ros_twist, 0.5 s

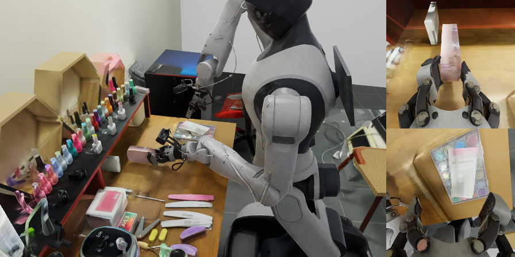R 359 -182 139, 28 1 -96, -33 -94 -10, 109. L 489 64 63, 96 5 -27, 5 -100 0, 33. Camera 88 950 890, 19 -79 -58, -97 -23 0

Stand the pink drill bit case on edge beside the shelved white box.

right_twist: {linear: {x: -0.012, y: -0.024, z: -0.003}, angular: {x: -0.13, y: 0.06, z: 0.02}}
right_gripper: {position: 0.110}
left_twist: {linear: {x: 0.000, y: 0.001, z: -0.001}, angular: {x: 0.00, y: 0.00, z: 0.00}}
left_gripper: {position: 0.000}
